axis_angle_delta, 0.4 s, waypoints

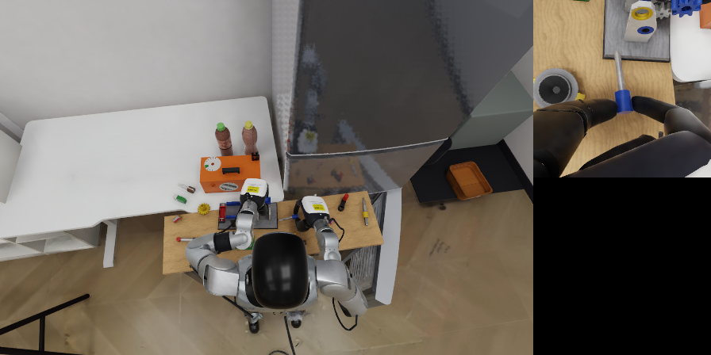R 263 -93 72, 10 49 -87, 99 1 12, 16, tips -19 109 183, -18 137 194, -18 101 111, -38 101 107, -57 105 101. L 322 21 98, 11 -37 -92, 99 -5 14, 28, tips 10 101 189, 12 144 195, 12 102 112, 31 108 109, 50 113 101. Camera -112 24 1120, 46 -1 -89, -3 -100 -1

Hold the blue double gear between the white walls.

right position: 2.3 0.0 -1.8; rotation: -0.14 0.97 -0.17 10.1; gripper: 0.0; thumb: 0.0 0.0 0.0; index: 0.0 -0.1 0.0; ring: 0.0 0.0 0.0
left position: 0.0 0.0 0.0; rotation: 0.15 0.34 -0.93 0.1; gripper: 0.0; thumb: 0.0 -0.1 0.0; index: 0.0 0.0 0.0
